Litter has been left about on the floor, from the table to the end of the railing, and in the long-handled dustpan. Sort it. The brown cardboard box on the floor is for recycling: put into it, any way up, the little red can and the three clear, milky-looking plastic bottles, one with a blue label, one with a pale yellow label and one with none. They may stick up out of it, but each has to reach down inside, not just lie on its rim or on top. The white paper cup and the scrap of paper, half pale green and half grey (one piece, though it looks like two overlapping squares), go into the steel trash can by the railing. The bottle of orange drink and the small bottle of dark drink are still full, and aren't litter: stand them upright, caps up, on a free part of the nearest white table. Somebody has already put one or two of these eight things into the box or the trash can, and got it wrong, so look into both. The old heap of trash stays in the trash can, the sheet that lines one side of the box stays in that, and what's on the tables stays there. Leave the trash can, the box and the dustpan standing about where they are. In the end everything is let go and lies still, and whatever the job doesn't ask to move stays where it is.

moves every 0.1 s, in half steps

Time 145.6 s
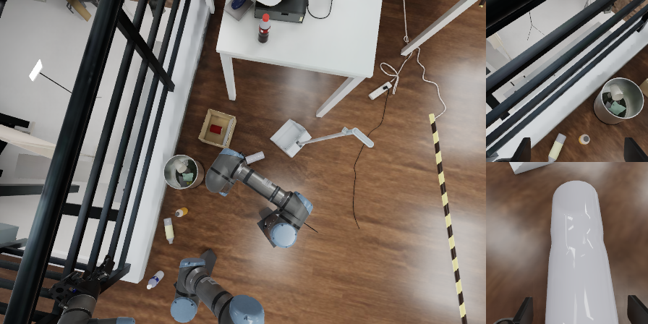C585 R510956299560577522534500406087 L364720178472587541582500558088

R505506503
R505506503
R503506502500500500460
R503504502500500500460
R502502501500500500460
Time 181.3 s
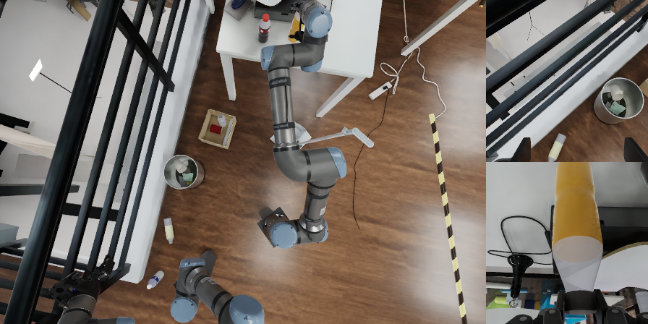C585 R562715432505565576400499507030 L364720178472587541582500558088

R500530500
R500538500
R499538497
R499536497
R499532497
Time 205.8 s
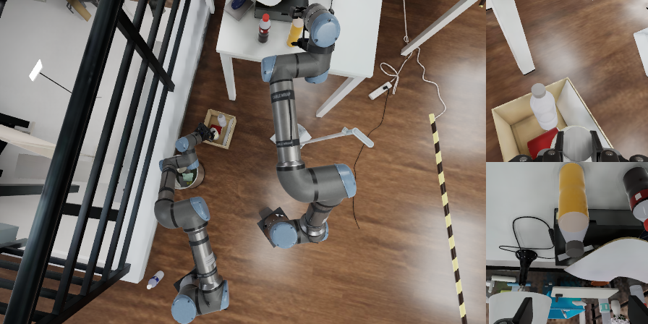C585 R560700415505565576400500507088 L448876341545577545571500429028

L500538500
L500542500
L500536500
L499538502
L499540502
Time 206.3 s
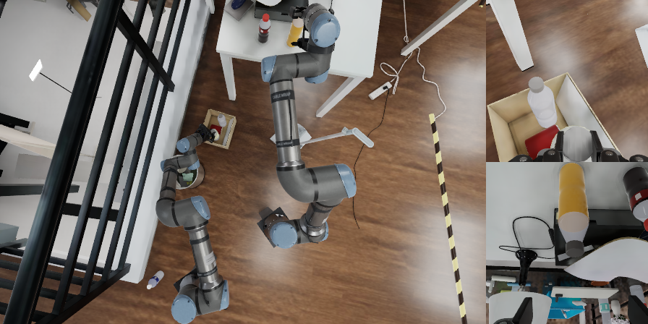C585 R560700415505565576400500507088 L448882341545577545571500429028

L499544502
L499538502
L499538502
L499540502
L499542502
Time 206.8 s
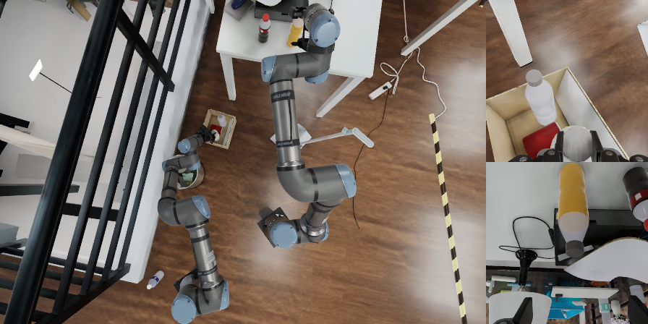C585 R560700415505565576400500507088 L448888341545577545571500429028

L499536502
L499538502
L500540500
L500542500
L499536502
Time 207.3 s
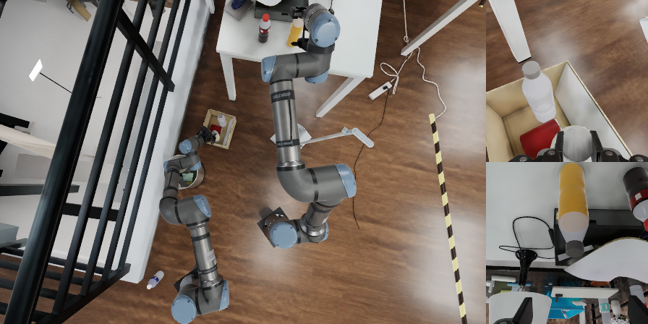C585 R560700415505565576400500507088 L448894341545577545571500429028

L499538502
L499540502
L499542502
L499536502
L499538502
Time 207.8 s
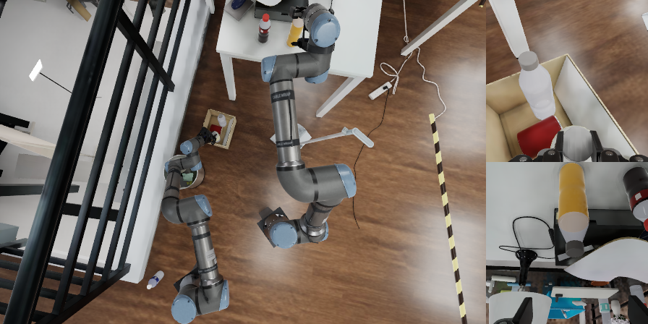C585 R560700415505565576400500507088 L448901341545577546571500429028

L500540500
L500544500
L500538500
L500540500
L499540502
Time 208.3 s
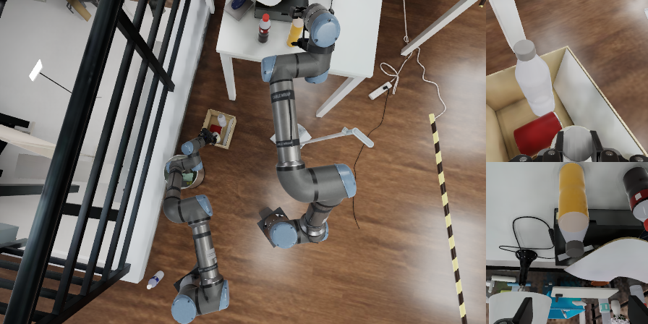C585 R560700415505565576400500507088 L448907341545577546571500429028

L499542502
L499536502
L500532500
L500526500
L500520500
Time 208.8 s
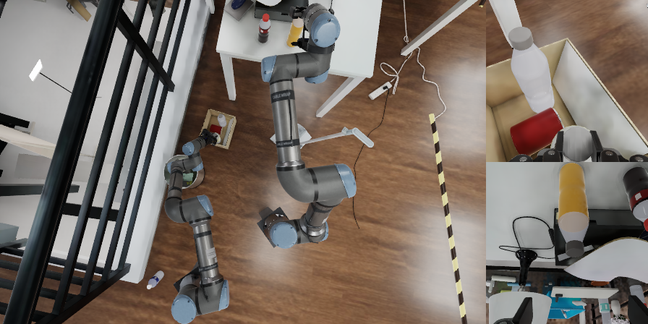C585 R560700415505565576400500507088 L448912341545577546571500429028

L499516502
L499510502498500499516
L499506502498500499516
L499502502500500500516
L500500500500500500516
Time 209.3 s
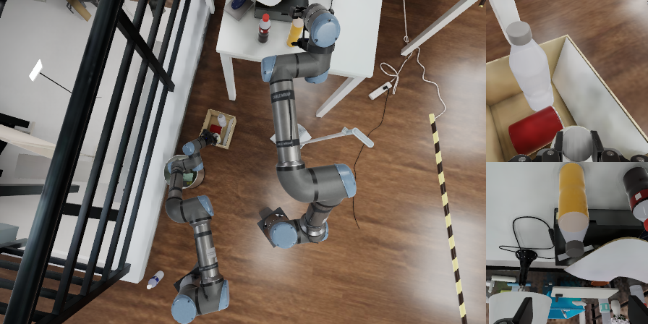C585 R560700415505565576400500507088 L448914341545577545571500429037

L500500500500500500514
hold
hold
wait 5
L488480489
L477462477
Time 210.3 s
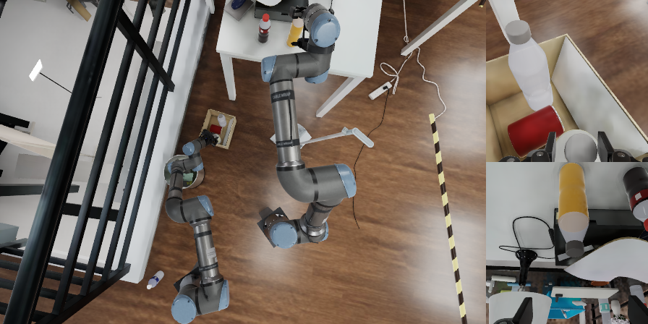C585 R560700415505565576400500507088 L448914340545577545571500429044

L466440469501500498514
L456422465503500499514
L464436470503500499514
L475454480502500501514
L484470489502500501505
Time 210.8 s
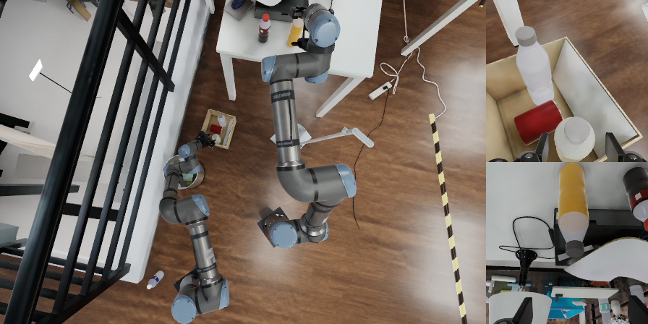C585 R560700415505565576400500507088 L443906335546577545571500429058

L491482496
L494488501
L495490504
L495492504
L498496503
